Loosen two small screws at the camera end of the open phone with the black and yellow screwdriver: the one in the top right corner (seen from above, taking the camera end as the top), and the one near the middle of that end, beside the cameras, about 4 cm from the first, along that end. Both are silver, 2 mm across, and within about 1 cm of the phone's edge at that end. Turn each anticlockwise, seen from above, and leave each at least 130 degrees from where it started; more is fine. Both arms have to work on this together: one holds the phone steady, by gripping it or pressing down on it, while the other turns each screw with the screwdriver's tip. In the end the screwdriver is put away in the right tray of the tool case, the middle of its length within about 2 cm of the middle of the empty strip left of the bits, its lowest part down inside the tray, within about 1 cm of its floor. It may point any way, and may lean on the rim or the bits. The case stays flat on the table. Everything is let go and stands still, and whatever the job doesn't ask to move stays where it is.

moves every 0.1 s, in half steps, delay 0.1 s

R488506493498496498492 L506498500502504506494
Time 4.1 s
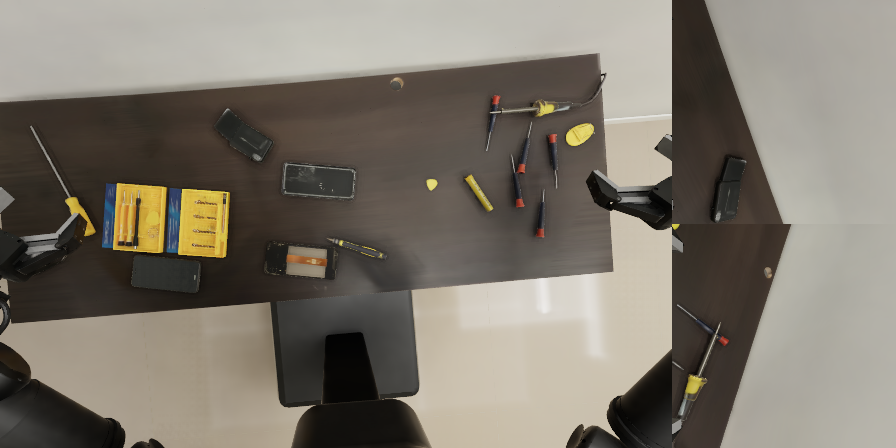C591 R612621279465558574589497545107e605609162 L400621262526556579595501468107e429615153

R477510489498492498492 L510496501503508512494
R453522475494484496487 L520492501505514524490
R436532466492480494491 L528488502506518534493
R424540459492476494487 L536488502508522541491
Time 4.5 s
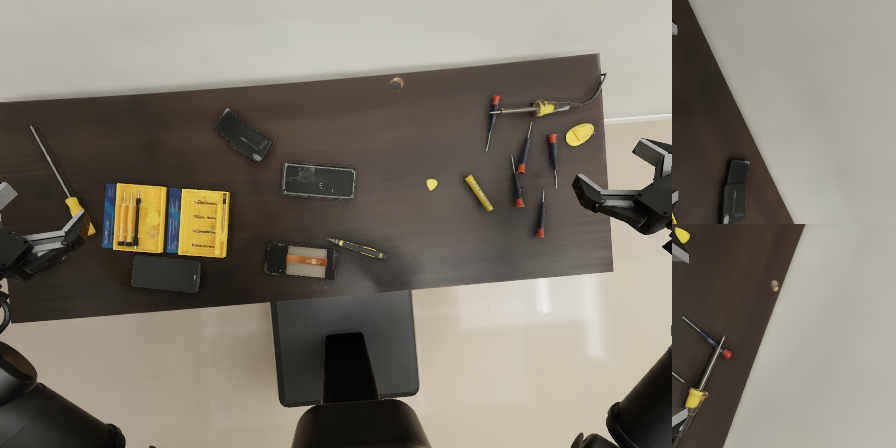C591 R605624275461560570586496552095e605608159 L402620262525556579591514461098e428614150

R421542455490474493491 L538488502510524541493e479474457
R419542453490474491487 L540490500508526541490e474470458
R419540455490474491492 L540490498506526540493
R419540455490474491488 L540488502507524543490
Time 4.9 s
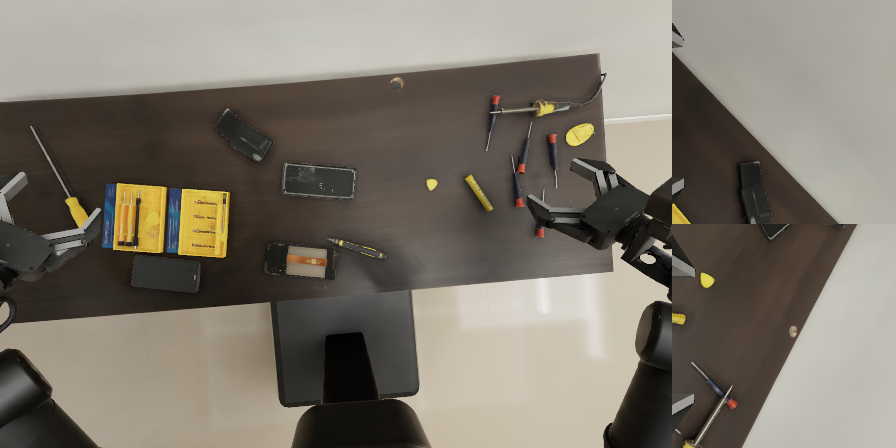C591 R590631267453566559575495566081e606605153 L409617263521558579575543449087e425609143

R419540455490474491491 L540488502509524543493
R419540455490474493487 L540488500508526541490
R419540455490472493491 L538488500508526541494
R419540455492472492487 L538488502509526543491
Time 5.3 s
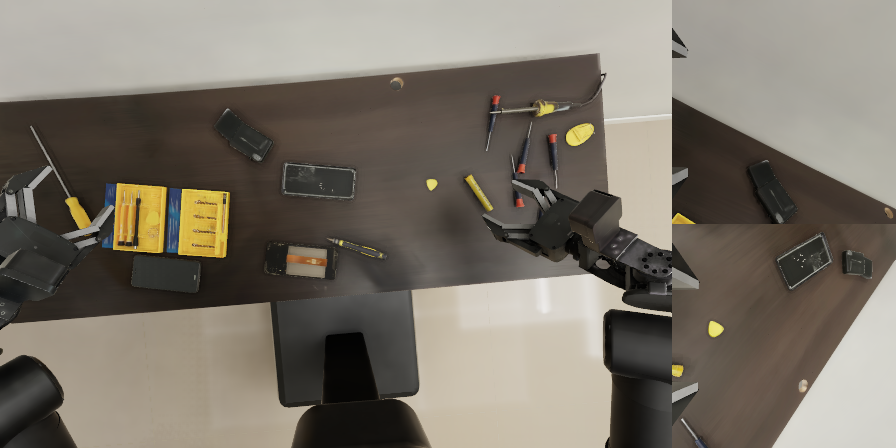C591 R574639259448572545562495579067e609601150 L416613264517558580549566442076e420604138

R419538455492474492491 L540490502510524541494
R417538453490474493487 L538492498510524541491
R419538455490474493491 L538496496512526539494
R418536459492474494489 L536502494514526539492
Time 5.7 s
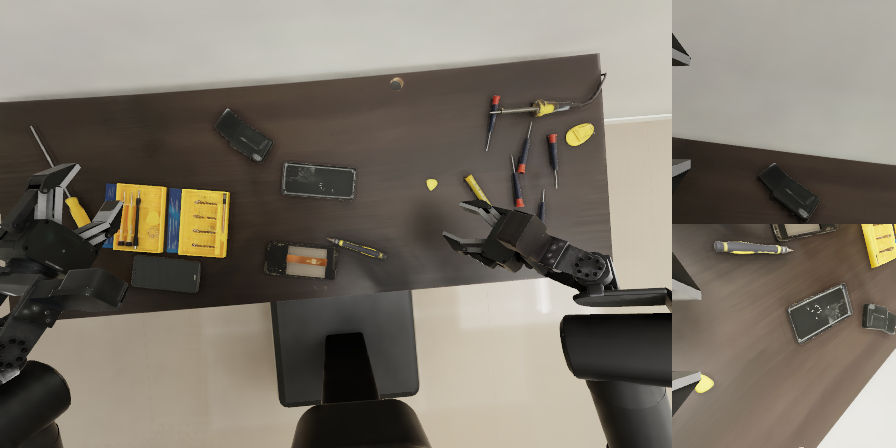C591 R559647250445578531546497589052e614599153 L423611264513556582516581443066e415599135

R418536459492474494493 L533504492516524539495
R424534461494478496500 L533506492516524537492
R432534466496482496500 L533508492514526537494
R442536468496490498500 L533506492514526537492
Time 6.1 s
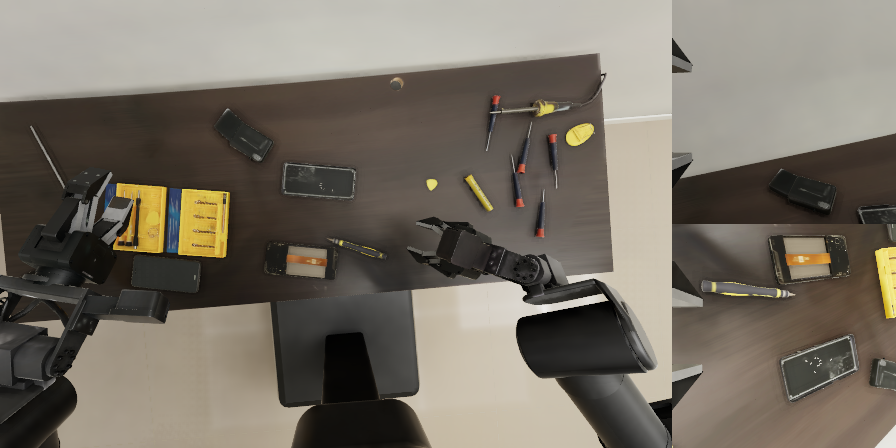C591 R543655242445581519532500595044e616601160 L430610264513549586483587454057e412593132

R448534473 L533506490516524537495
R449536475 L535506490516524537492
R449534475 L535506490516526537494
R451532475 L533504492516526537494
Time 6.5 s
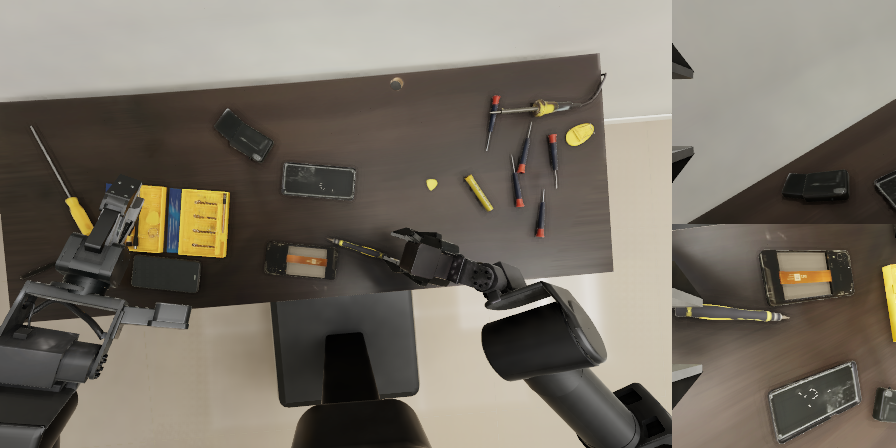C591 R533662237445582517529500596044e612604162 L436611262516542590452583470049e410589130

R455532475 L531506492514522535500
R467524482 L524504493511516525500
R477516489 L518502495507512514500
R488506497 L510502499502506508500
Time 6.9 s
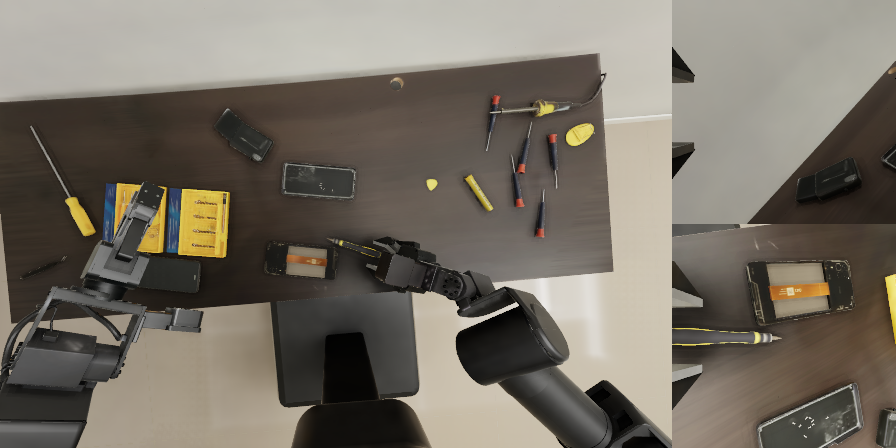C591 R526667232445582516529501596044e608607161 L441611261520536591432572486044e408587129

R494502500 L504502498
hold
hold
hold
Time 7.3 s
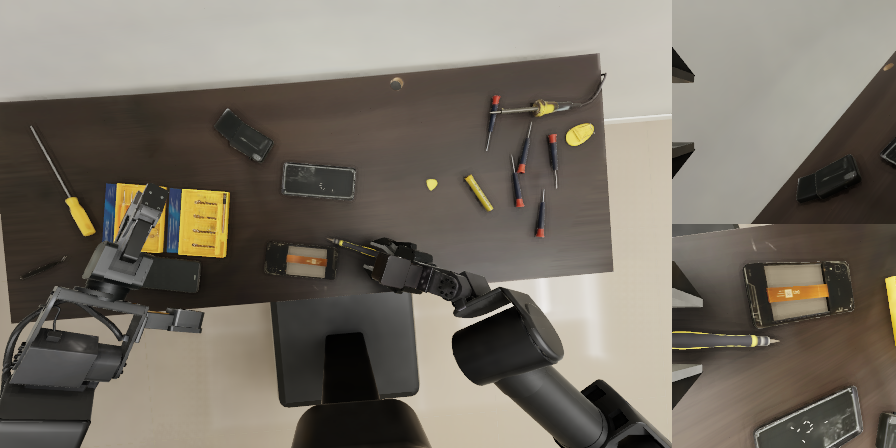C591 R525668232445582516529501596044e607608161 L441611261520537591430571487044e408586129

R490502505
R482504507
R469508512500502500493
R461512516500502500493
R455514515502502500492
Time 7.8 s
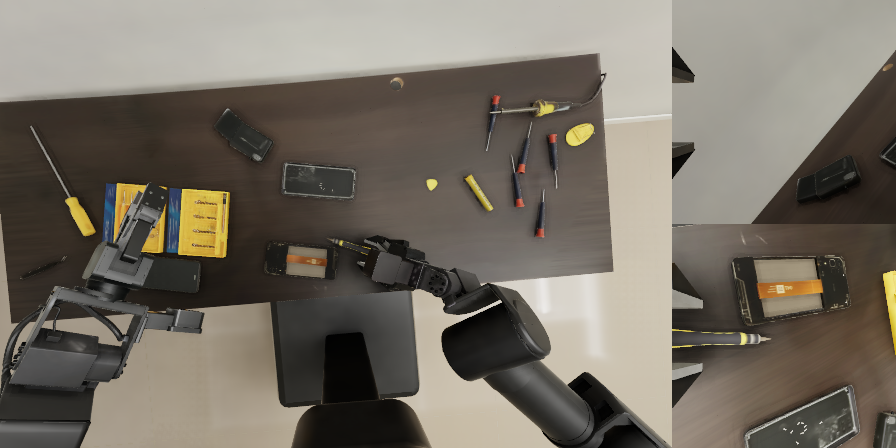C591 R521669234445582516530501596040e604610163 L441611261520537591430571487044e408586129

R455514515502502500495
R461514512500500500495
R471516512
R486516507
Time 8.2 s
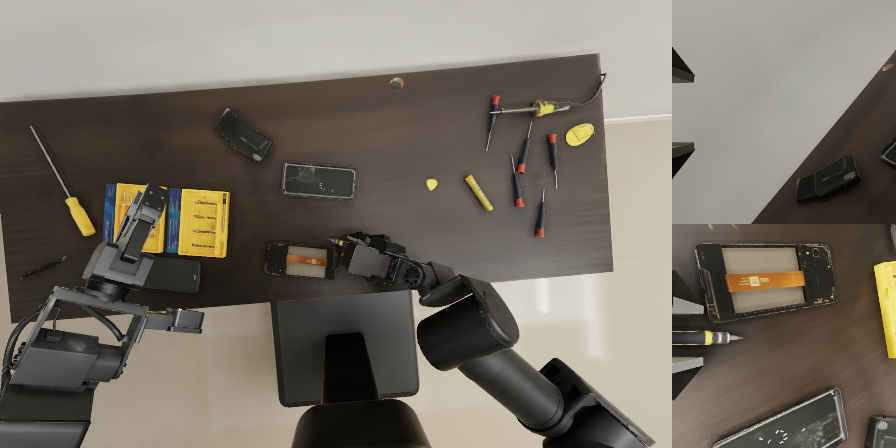C591 R513672236445582517530500595033e598614167 L441611261520537591430571487044e408586129

R494512502
R498506500
hold
hold
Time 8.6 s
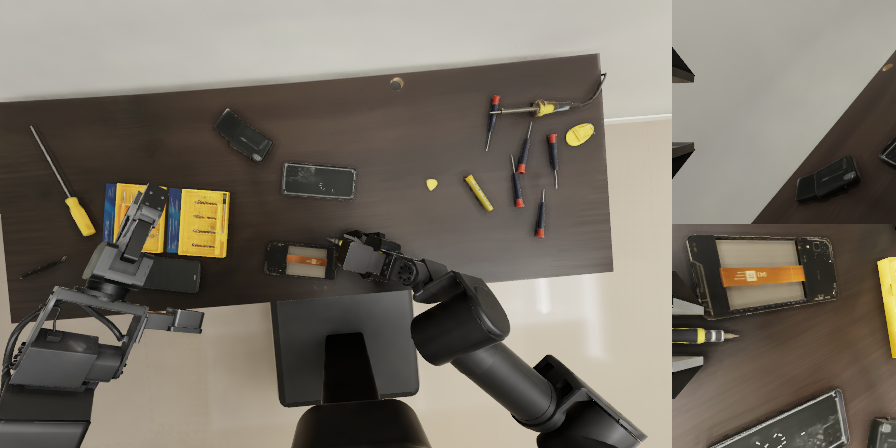C591 R512674237446582518530500595032e596615168 L441611261520537591430571487044e408586129

hold
R500506500
R500510500
R502510500
R502510500
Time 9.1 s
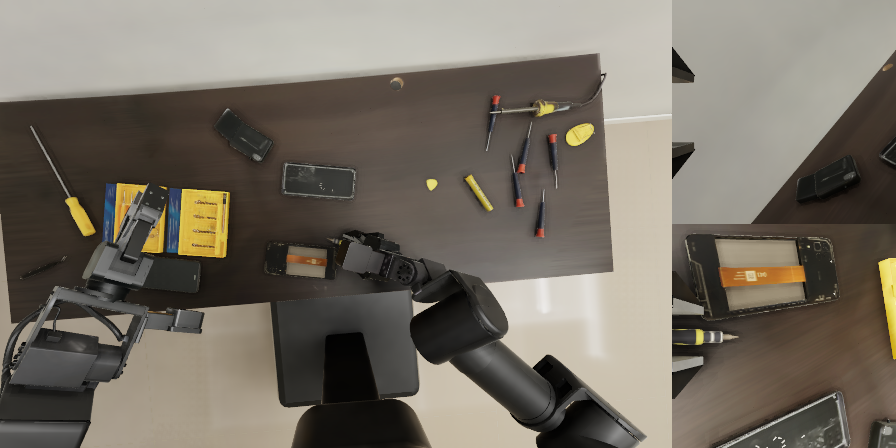C591 R511675237445582517530500595032e596615168 L441611261520537591430571487044e408586129

R502512500
R502512500
R502510500
R502510500
